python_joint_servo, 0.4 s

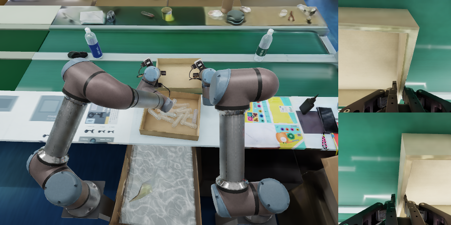R joints 95 -43 99 -191 -92 3, 772 -194 23, 70 1 -71, -2 100 0, 18. L joints 53 -41 92 -179 -64 -29, 782 103 25, 71 2 -71, -2 100 0, 12. Camera -159 -32 1011, 54 4 -84, 4 -100 -2
right.servo_j([1.656, -0.745, 1.733, -3.329, -1.613, 0.061])
right.gripper.move(0.018)
left.servo_j([0.917, -0.711, 1.608, -3.122, -1.117, -0.501])
left.gripper.move(0.012)

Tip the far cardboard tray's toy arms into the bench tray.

right.servo_j([1.658, -0.844, 1.741, -3.238, -1.615, 0.062])
right.gripper.move(0.037)
left.servo_j([0.914, -0.799, 1.615, -3.039, -1.114, -0.503])
left.gripper.move(0.036)
